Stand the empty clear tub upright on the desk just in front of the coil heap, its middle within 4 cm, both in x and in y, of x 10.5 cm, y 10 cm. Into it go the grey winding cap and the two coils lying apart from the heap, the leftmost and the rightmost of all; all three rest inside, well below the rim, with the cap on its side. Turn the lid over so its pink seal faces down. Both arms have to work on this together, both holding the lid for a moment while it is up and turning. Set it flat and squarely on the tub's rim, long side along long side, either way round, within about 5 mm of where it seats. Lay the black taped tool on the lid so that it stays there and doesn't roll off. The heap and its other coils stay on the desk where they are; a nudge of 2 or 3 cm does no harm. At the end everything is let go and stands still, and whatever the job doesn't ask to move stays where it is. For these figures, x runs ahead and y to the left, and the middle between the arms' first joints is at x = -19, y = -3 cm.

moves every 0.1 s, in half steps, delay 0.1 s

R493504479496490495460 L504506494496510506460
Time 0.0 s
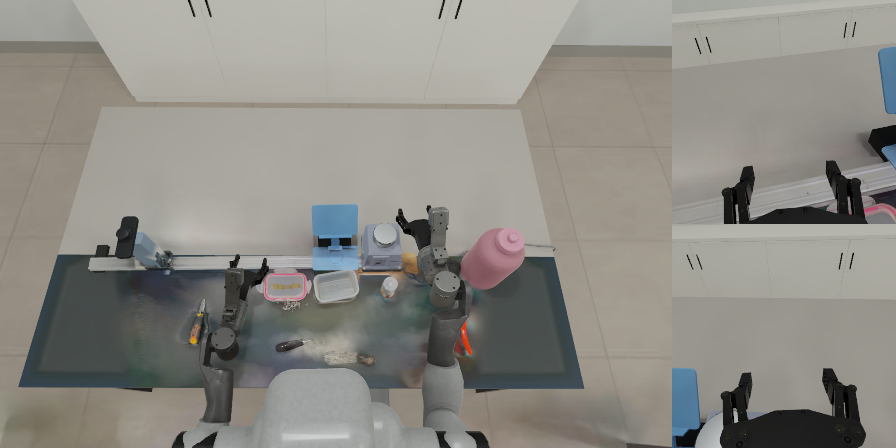C565 R554752378487529595599501513072e566775246 L442783354514525596599500486072e426774211

R485508456493480490460 L507510486491518515460
R482510442491474484468 L503512483490520518463
R481514434488470483487 L508512483492520517482
R483512433490468483500 L506512484490520518493
R483514433490468483500 L506512484490522516500
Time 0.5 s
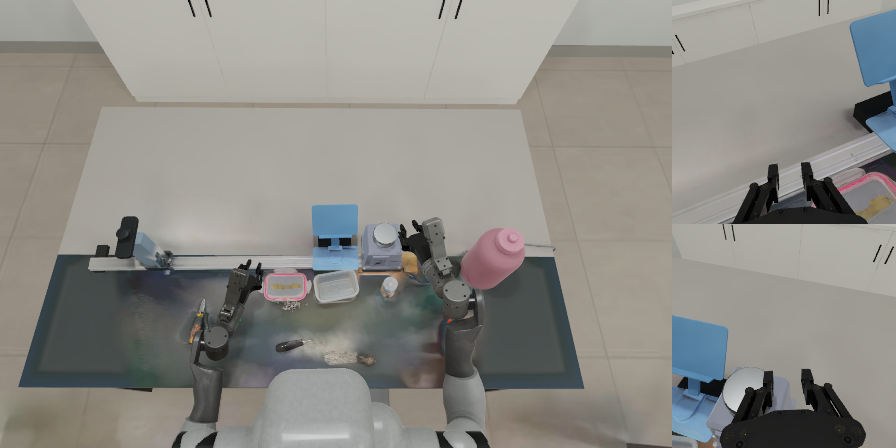C565 R549754365470538587593493535029e579771240 L444786350526534590595510469023e416772212

R483516433489470481500 L504510485492522517500
R481516434487470482500 L504510485490520518500
R479518439488470483500 L506510484490520518500
R477520445490470483500e573442491 L509508485492522517500
R472526449490468483500e570438499 L509512485490522518500
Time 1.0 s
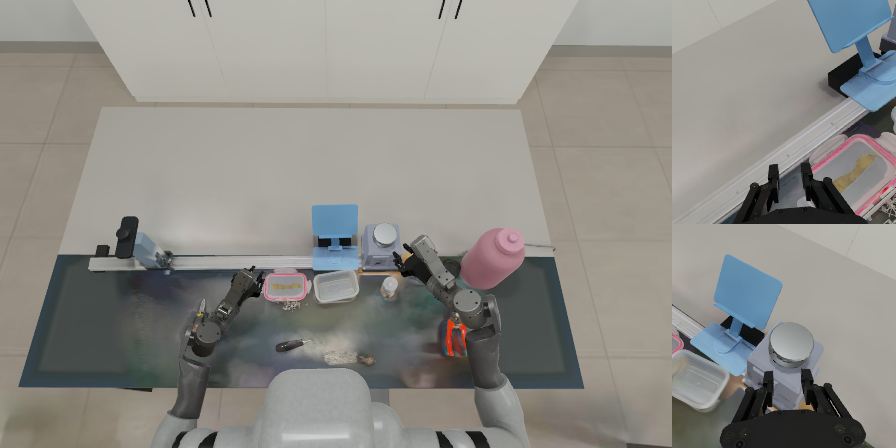C565 R543758348453552571578486562029e598761235 L446789345537547581584520450023e403767215

R471532452489468481500 L509512485490522518500
R470532459487468482500 L509510485492522517500
R468532464488468483500 L507512486492522517500
R465536472490468483500 L507514486490520518500
R463540477490468483500 L506514484490520518500
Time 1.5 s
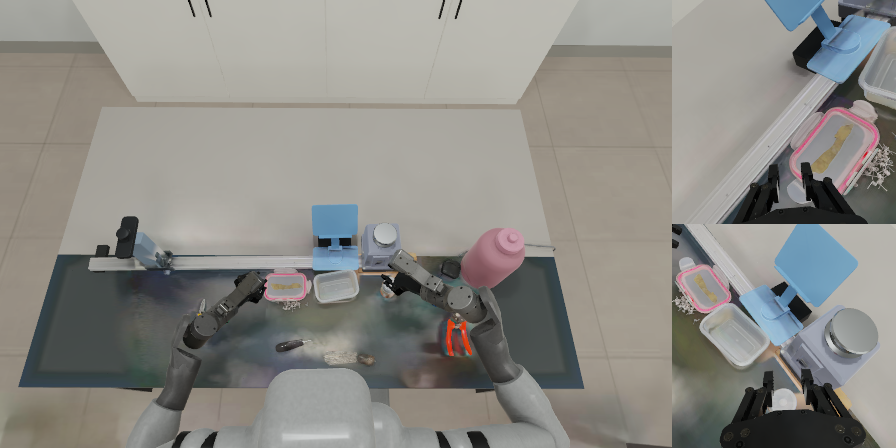C565 R534767336444567549553483583029e610748240 L448792341544559568569526433023e392760222

R461542483490468483500 L509512485490522516500
R461544487490468483500 L507512486490522516500
R459544492489470485500 L505512487492522517500
R456544496490472487500 L506512484492522517500
R459542497492472486500 L507512486490520518500
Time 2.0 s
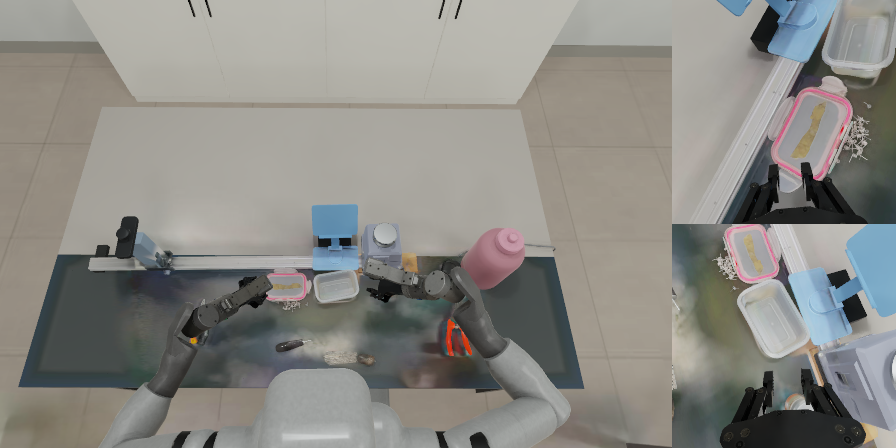C565 R524779332444579525525487596029e610742255 L450796336546571553550528418023e384753231

R462540498492474488500 L507512486490520518500
R464534499492478488500e479482560 L507510486492522517500
R466534498492478488500e480476557 L507512486490522518500
R474530501495480489500 L507512486490522516500
R476526500494482492500 L506510489491520515500
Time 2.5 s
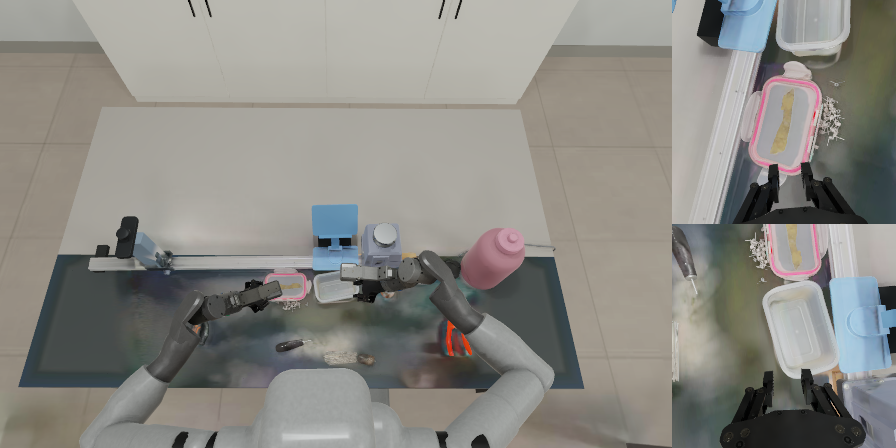C565 R514789330449586507502493600029e604740269 L452799332543582536528526408023e381748241

R485516500496490495500 L503504497496512511500
R487514501498492496500e493476527 L505504496497512508500
R487516500498490495500e492472530 L504508489493514510500
R495514502497492493500 L503506492495510509500
R489510501498492496500 L505504496497508508500
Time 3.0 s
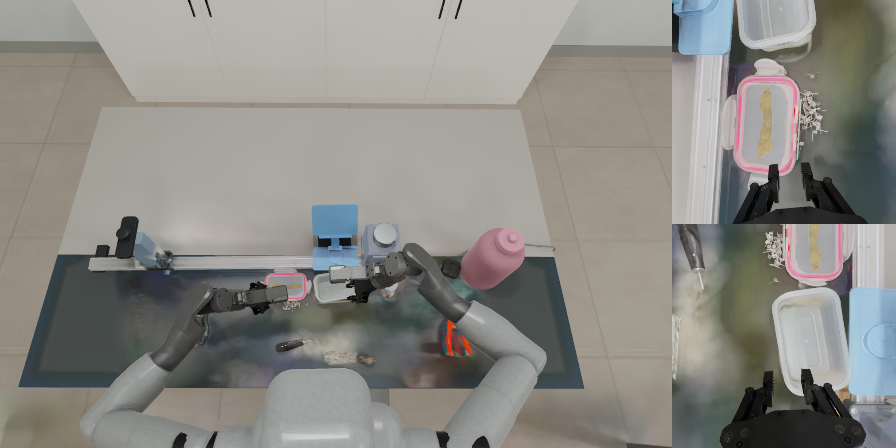C565 R510794330453588499491497600029e600736277 L453801329539588526513523404023e381745248

R489510501498494496500 L506506493494510507500
R490510498498494496500e492478521 L506506493496510506500e496482524
R494506501e499472518 L502504499500506504500e493478519
R499508503498496496500 L498504496499508507500
R496510502498494496500 L501504493494510507500
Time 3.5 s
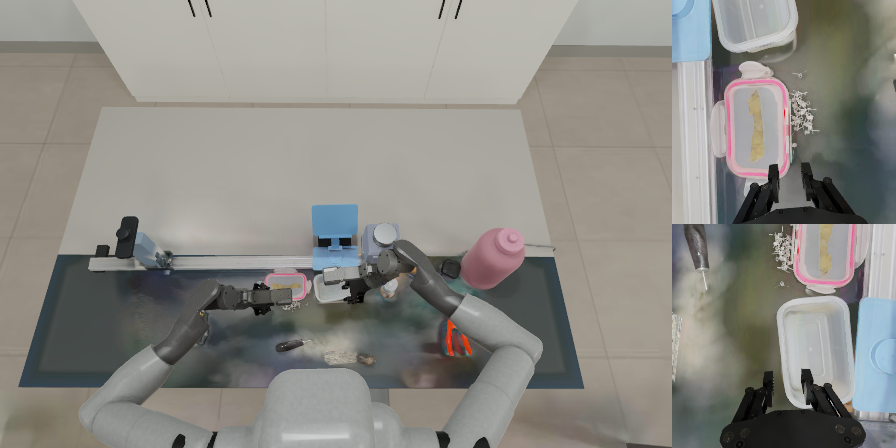C565 R508796330456589495486499599029e598733281 L454802327536591521505521402023e380743253

R494506501 L503502497497506503500
Re500486509
Re502486505 Le496490506
R505500502 Le496490506
hold
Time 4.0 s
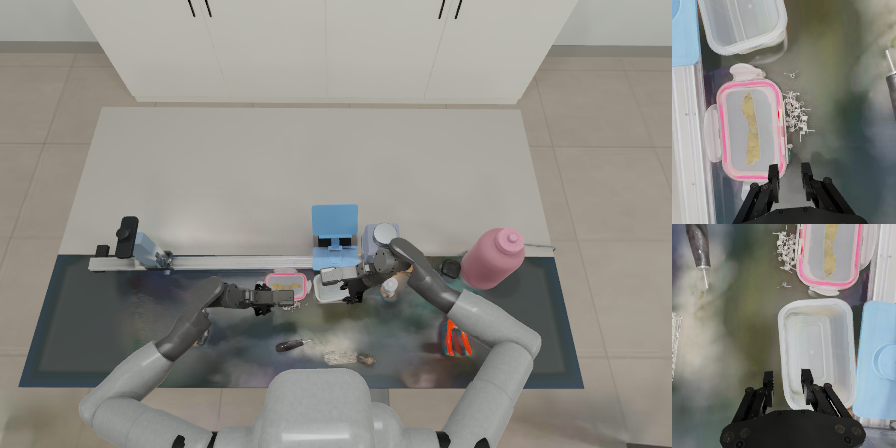C565 R507797330457590493484500599029e597731283 L455803327535592518501519402023e380742255

hold
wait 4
R504514500500496500500 L511512504
R509526500500494500500 L520522506
R508522498 L517516503
R503522497 L511514504
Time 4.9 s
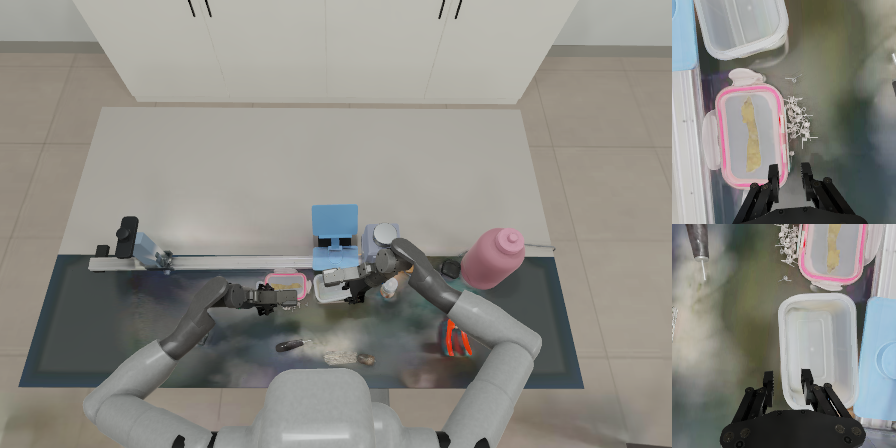C565 R508799330457590493481499598029e597731283 L457805327534592518501519402023e381743256

R500524500e498492505 L507518506e504498514
R499522498e497488508 L508518503e501494513
R503514501 L502516504
R501514502 L503514503
R500516500 L505514502
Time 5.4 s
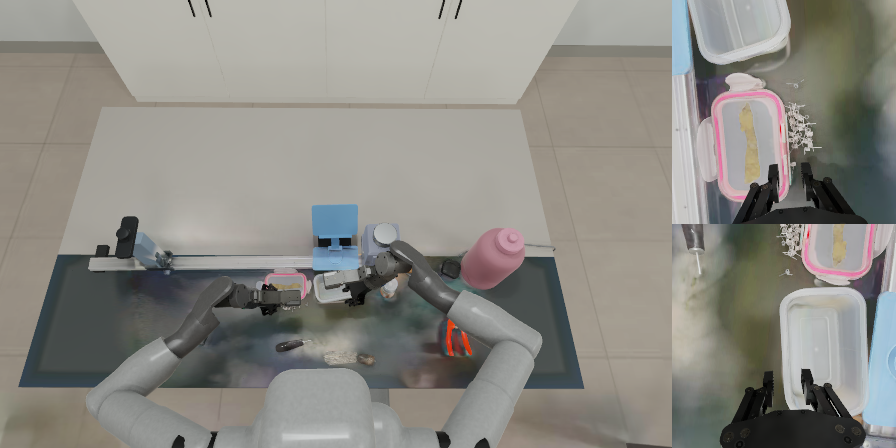C565 R509804330457590493481499598029e597731283 L459809328534592519501519402023e382743258

R499512498 L505510502
R499512498 L504512500
R498514501 L505514502
R499512498 L503512501
R499506498499500498472e498492505 L502506499498500501477
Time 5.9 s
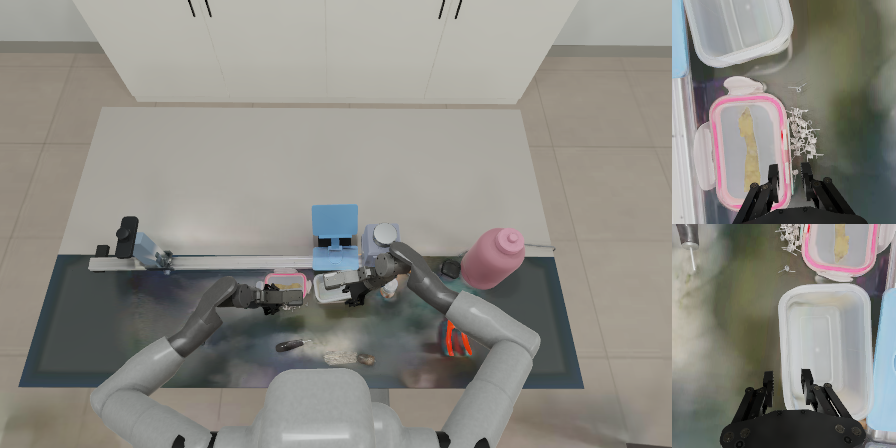C565 R509807330457590492481499598029e597731283 L460811329534592519501519402023e384744259

R499502498500500500472e498492505 L499504498498498501477
R501500502500500500484 L500502500500498500489
R500502500500500500493
R500502500500500500493 Le497494503
R500502500499500498493 Le497492503
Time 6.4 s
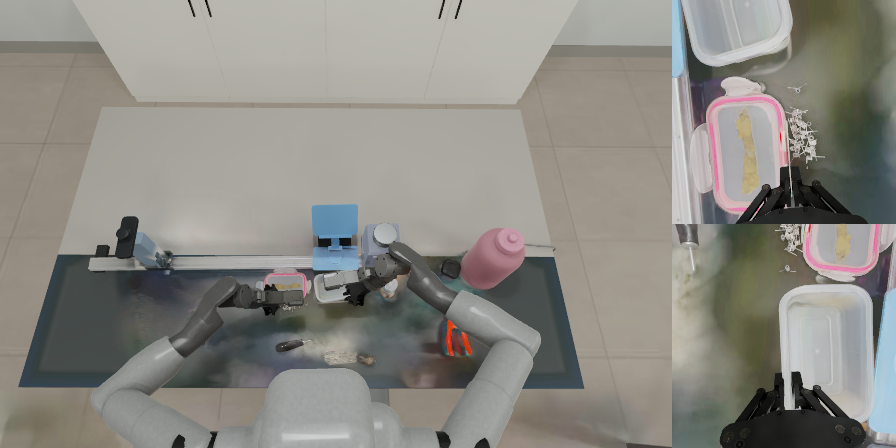C565 R508807330457590493481499598008e597731284 L460812329534592518502519402002e384744259

hold
hold
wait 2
R501484497 L500478500
R502466495 L500454500
R496460495 L485438500501502497499
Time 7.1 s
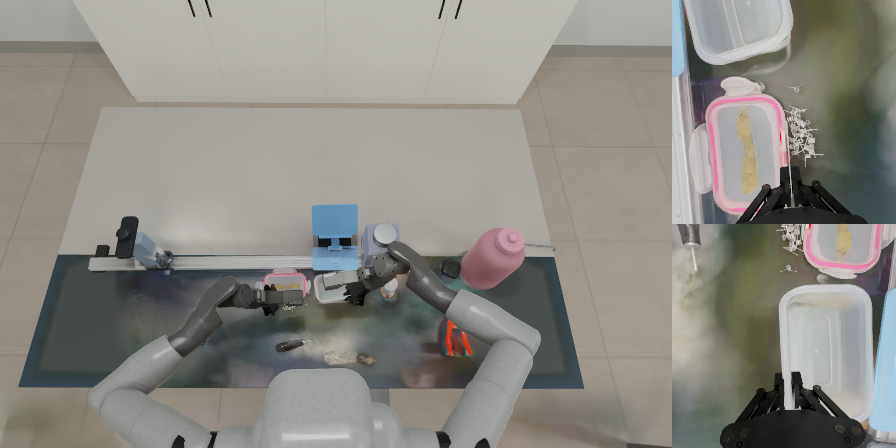C565 R509806329458590492481500598008e596730284 L460810328534592518502518402002e383742259

R491460495 L468434502503500492499
R490468493 L466446502504498494499
R474476477 L454466497503500492499
R459484457 L441476492500500487499
R456486456 L437484496502496490499
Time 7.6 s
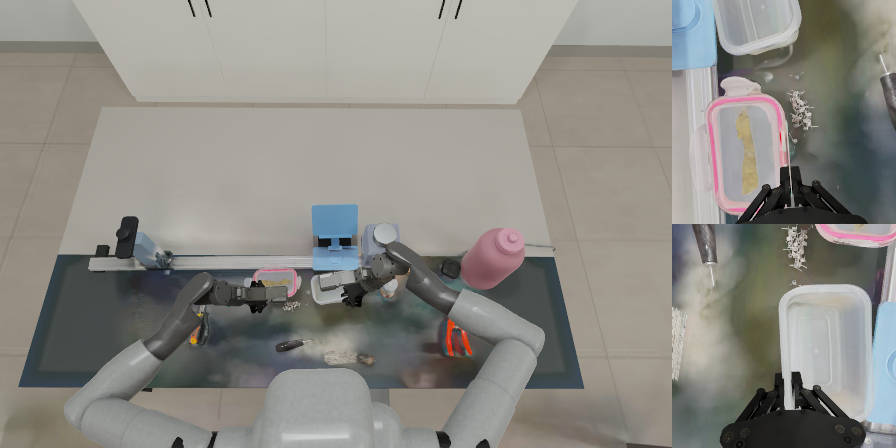C565 R505799325459591493482500598008e597728284 L452797327541589518502519402002e376734253

R451492456499496503493 L436486494502496490499
R444496455 L432484491501498488499
R453496460 L439488497501498493499
R451496465 L442488493501498493499
R440498466 L437484492501498488499
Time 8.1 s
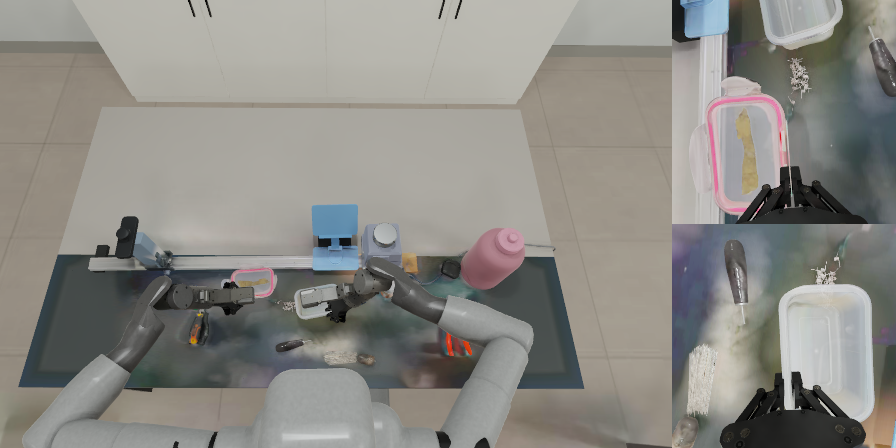C565 R494798315458591492481500598008e593731286 L437793325550584520506520402002e370720242

R452496471 L446490496499498494499
R453496475 L447492495501498493499
R443498476 L444484493501500488499
R431498470 L427488489500498491499
R434498475e452510520 L434488491499498489499
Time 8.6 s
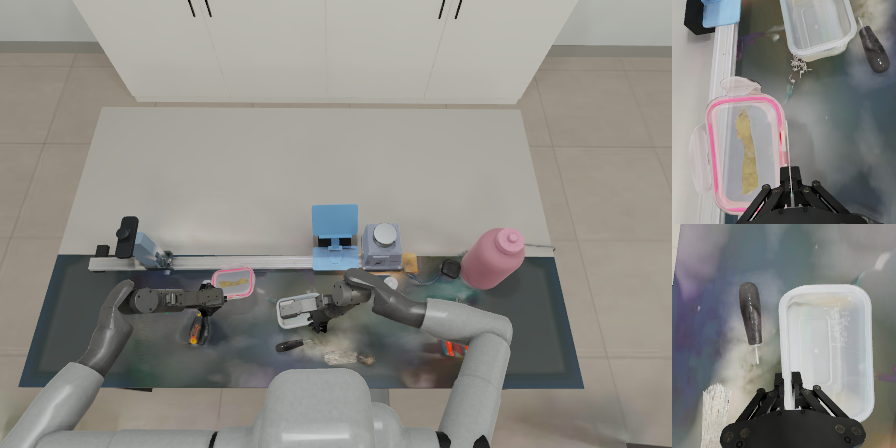C565 R481798308458591492481500598008e584735290 L423788324558578522509521403002e368707236

R440498479499498503493e456506518 L436490490500498491499
R446498483 L441490492500498491499
R449498486 L448492491498498492499
R450500483 L451492494500498491499
R460508485 L455492494501498493499
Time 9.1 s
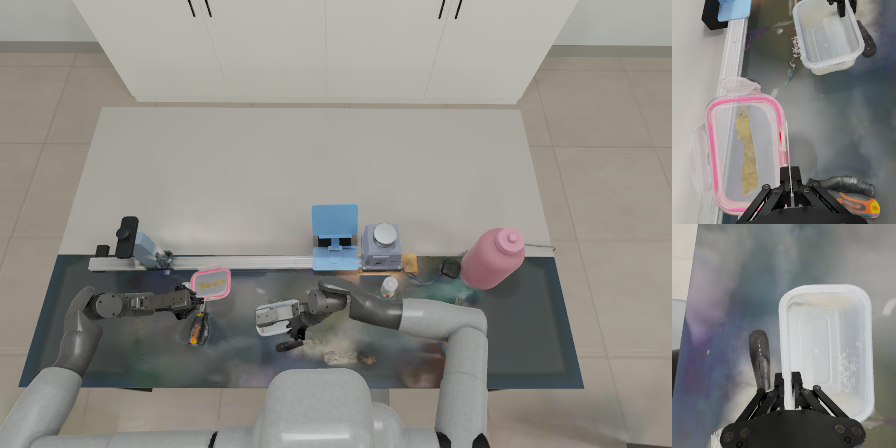C565 R467798304458590491480500598008e573738293 L409785322565572523512521403002e368700234

R466514487 L459494492500498496499
R481510493 L476496496
R491514495e495496502 L480498496498500496499
R496520500e497496503 L480494496499500494499
R496518502 L482496499
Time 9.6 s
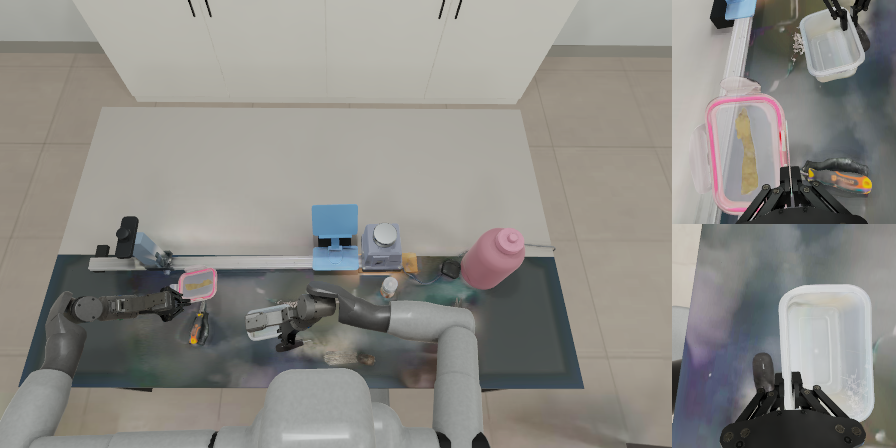C565 R461802302457590491480500598008e568740293 L401783321568569524514520403002e368699234

R496512500 L486498498
R497512497 L488498499501500497499
R497514499 L486496498500500496499
R497508499 L493498499
R497508499 L493498499
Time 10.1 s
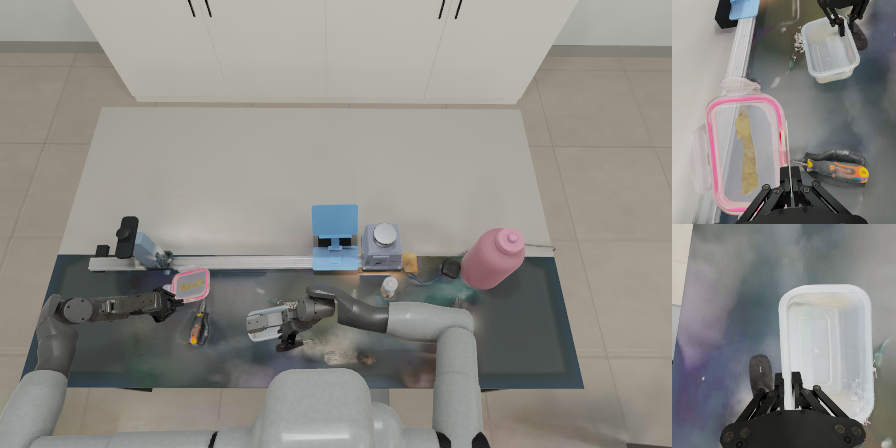C565 R461806302458590491480500598008e567741293 L397782320570567524515520403002e368700234

R497510499 L490496498501500497499
R499508498e500492504 L491498500
R499504498500498500514e501490506 L496500500
R503502501500498500514
R501500502500500500511
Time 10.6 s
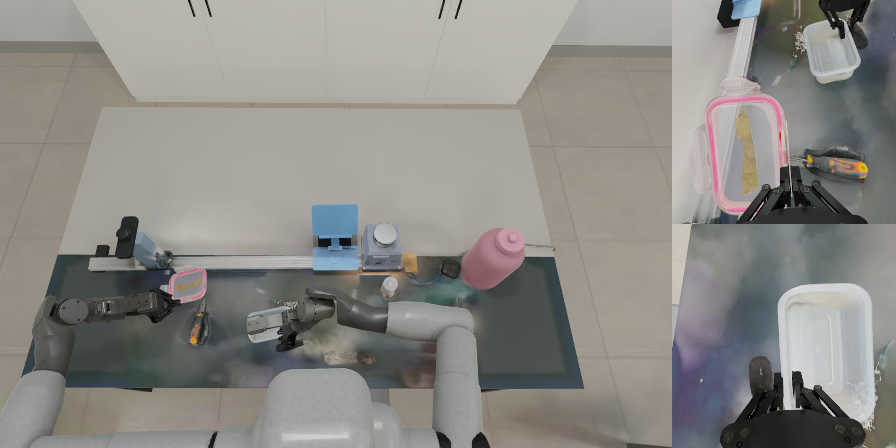C565 R461807301458590491479500598014e567740294 L396782320570567525515520403002e368700234

hold
hold
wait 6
R500476500
R502454499
R528458494499506498525
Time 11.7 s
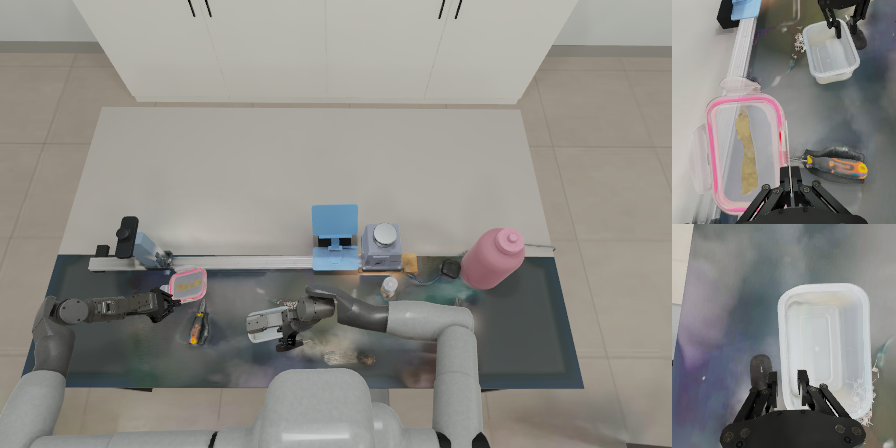C565 R461804302458590491479501598021e568740294 L396782320571566524515520403002e368700234

R557476485498510495525
R552490485498508495516
R552496483496510495500
R561502479495512494500
R553504482496510495500e545484488
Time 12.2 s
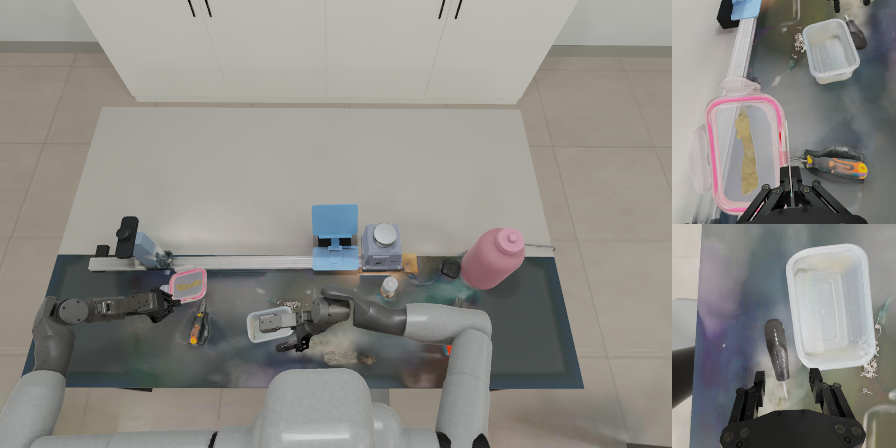C565 R474799299461592492488504599046e577738292 L396782320571566524515520403002e368700234

R556504483498508495500
R567504483498510492500
R551504487498508492500
R552504489498508492500
R563504484497510493500
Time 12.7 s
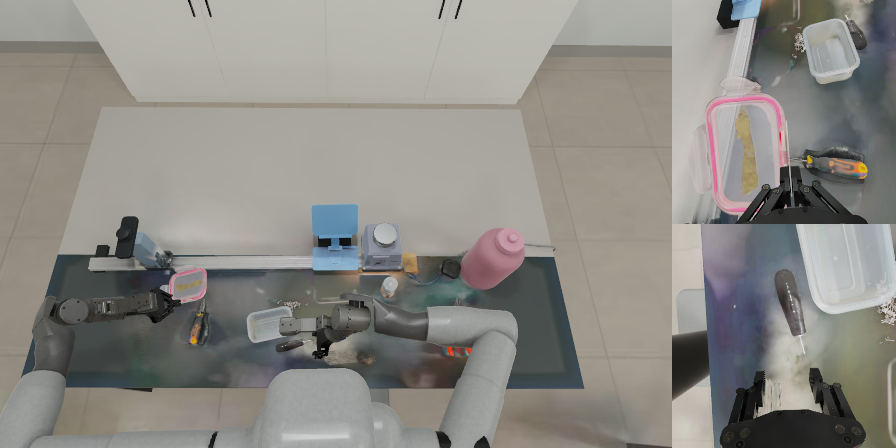C565 R488800294466594492498508600046e589731289 L396782320571566524515520403002e368700234

R545504488498506496500
R541504488498506496500
R553504482497510493500e537472481
R562504482496512491500e542468476
R560502486498510495500
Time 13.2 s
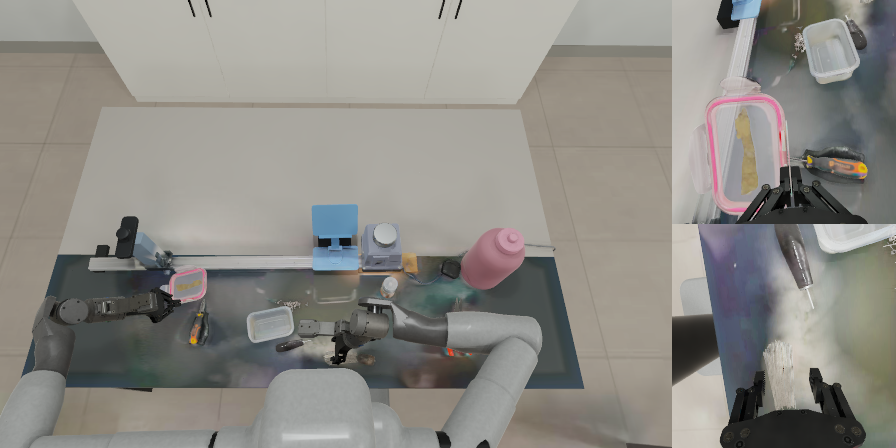C565 R501801291470595492507511599046e598726284 L396782320571566524515520403002e368700234

R552504485498508495500
R550504484498508495500
R544504485496508495500e527466481
R540504486496508495500e523462487
R527502496
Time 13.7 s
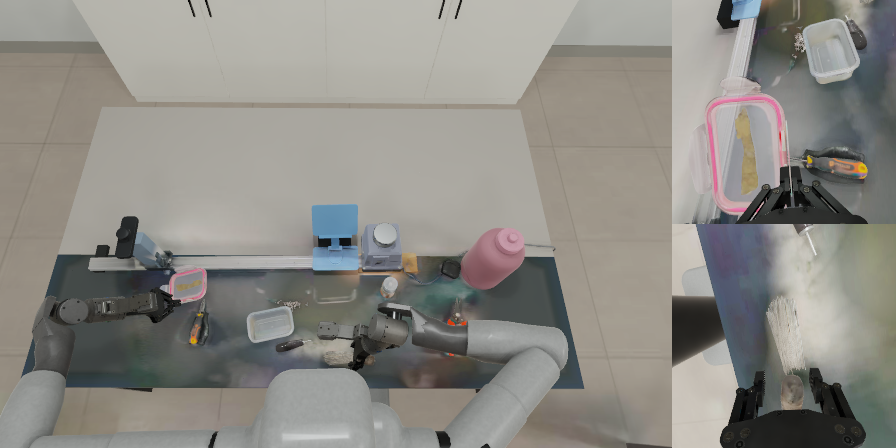C565 R514802287474596491515513598046e607720278 L396782320571566524515520403002e368700234

R521502493499502498500
R521502493499502498500
R519500494499504498500e506468499
R515500493e502462505
R519502498500502496500
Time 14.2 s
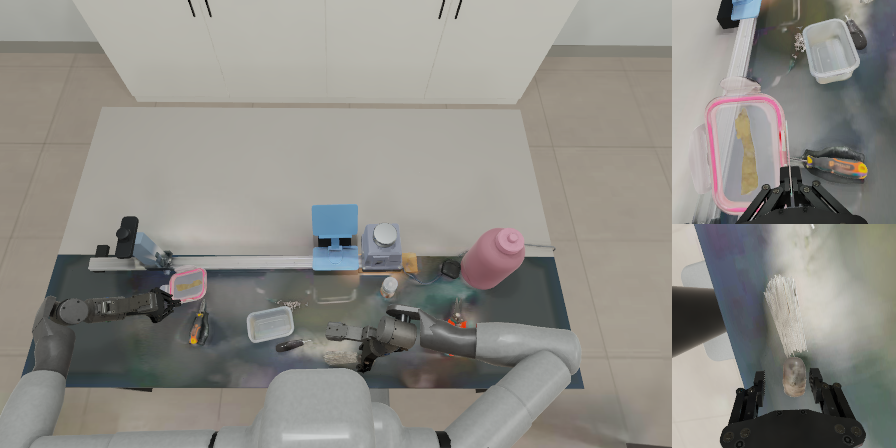C565 R519802286475596491519514597046e610714276 L396782320571566525515520403002e368700234

R518502496
R511500495
R509500496499502498500e500472504
R511502495e498466505
R511500499
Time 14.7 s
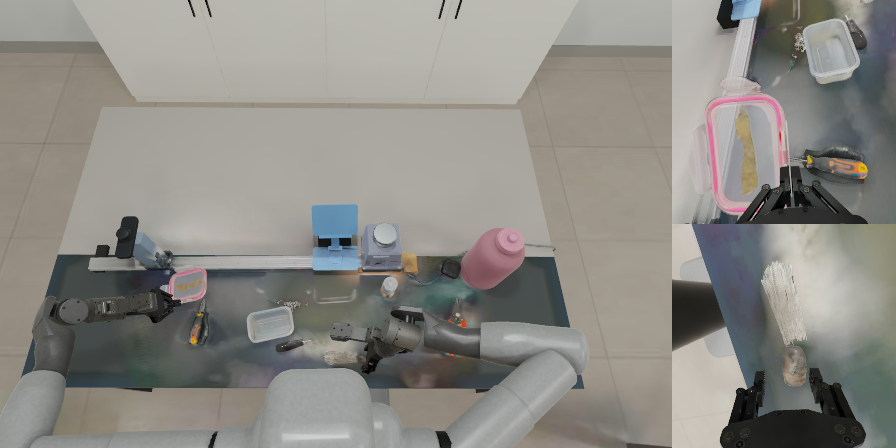C565 R522802285476597491521514597046e610710276 L396782320571566525515520403002e368700234

R505500498
hold
hold
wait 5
R498514501500496500500
R499528503500490500500
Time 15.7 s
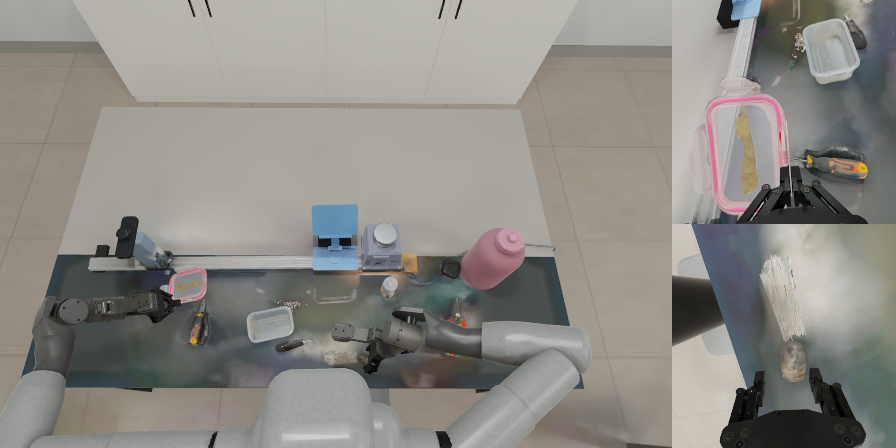C565 R523803285477597491520514597046e610707276 L396782320571566525515520403002e368700234

R500522500497494499500
R501518497e486486517
R499520498e486486517
R503518503
R502516504
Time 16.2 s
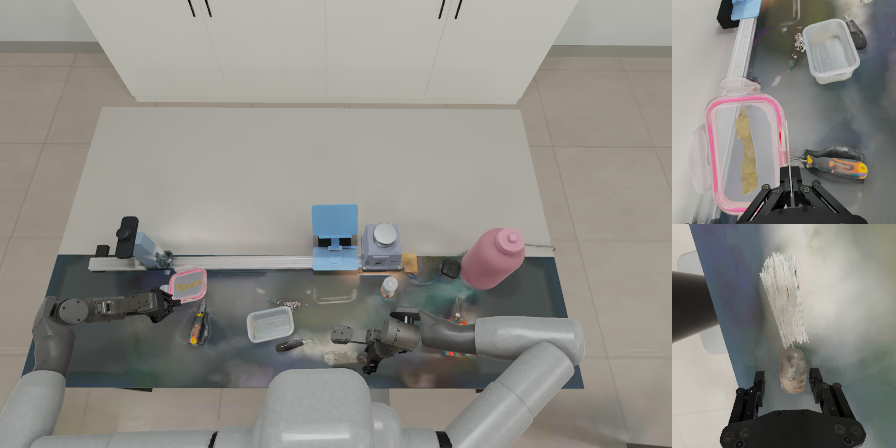C565 R523808285477597490517515597046e608706280 L396782320571566525515520403002e368700234

R501516502
R500516500
R500516500e489492514
R500516500e487490515
R503510503502498499460
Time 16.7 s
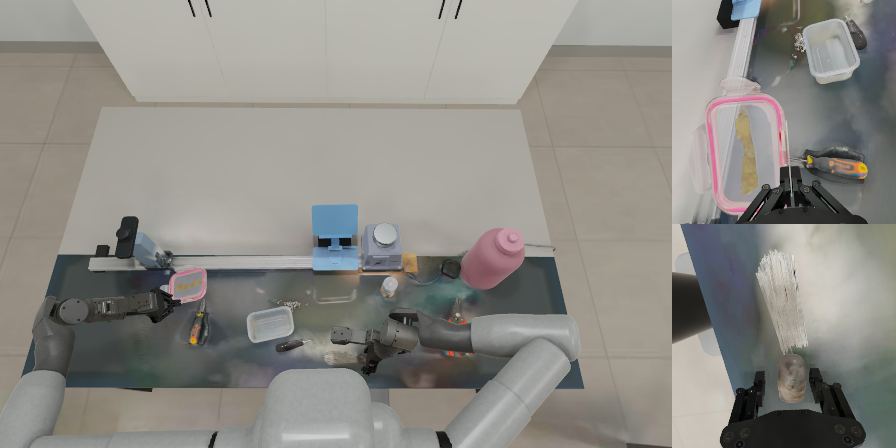C565 R522811285477597489517515597046e606706281 L396782320571566525515520403002e368700234

R501504502502498499460
R500500500500500500468
R500500500500500500472
R500500500500500500472
R500500500500500500472
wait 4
R500478500
R500454500
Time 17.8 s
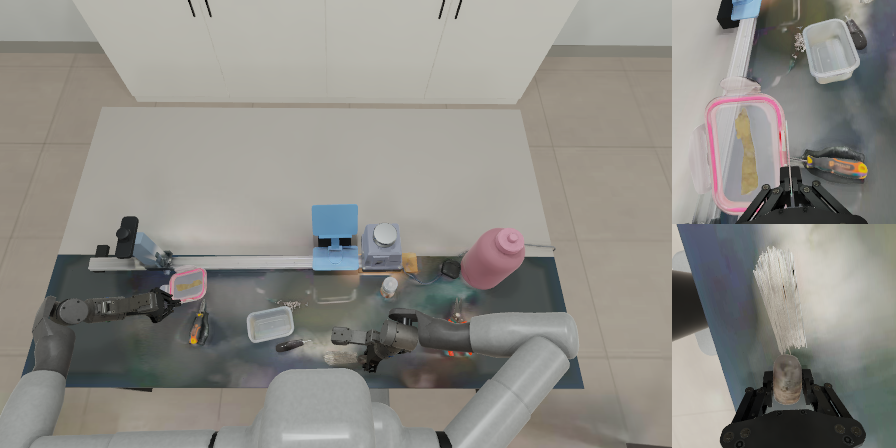C565 R523812285477597490516514598029e605705282 L396782320571566525515520403002e368700234

R473438512501508502490
R446434522501516502490
R431458527503518501490e457492541
R428484524503518503490e446494551
R436494525503516501490
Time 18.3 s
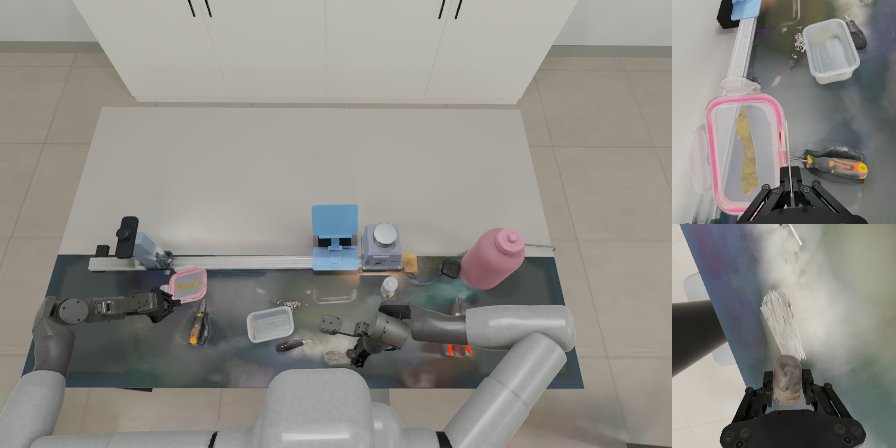C565 R512800288475597492529515595029e601703286 L396782320571566525515520403002e368700234

R436494525501516502490
R430496525501518502490
R441496520501514502490
R441496520501514502490
R435496521501520502490
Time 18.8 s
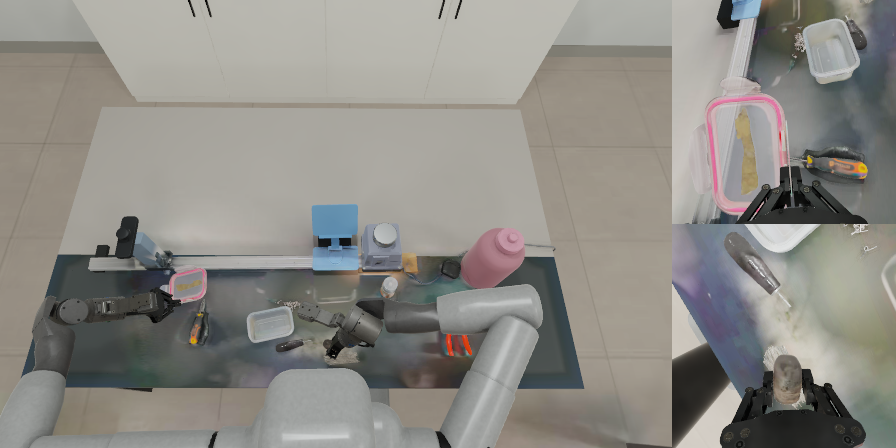C565 R497798293473596497543515589029e588703295 L396782320571566525515520403002e368700234

R446496516501514502490
R448496515501512502490
R437496522501518502490
R452496515501512502490
R454496514501512502490e466524511
